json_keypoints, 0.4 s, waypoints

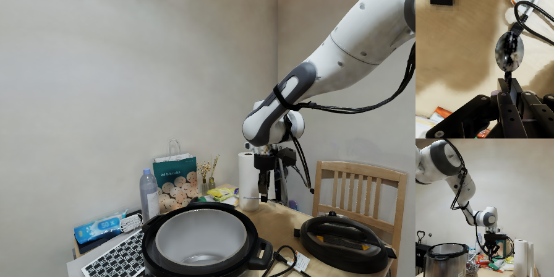R 650 -87 196, 2 0 -100, -52 86 -1, 10. Camera 201 468 535, 81 -57 -16, -58 -81 -5
{"arm": {"points": [647.1, -87.6, 316.5, 657.6, -99.8, 196.6, 642.1, -74.2, 196.4]}}

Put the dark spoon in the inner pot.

{"arm": {"points": [625.8, 5.2, 423.5, 634.0, 0.2, 303.5, 616.9, 10.5, 303.6]}}
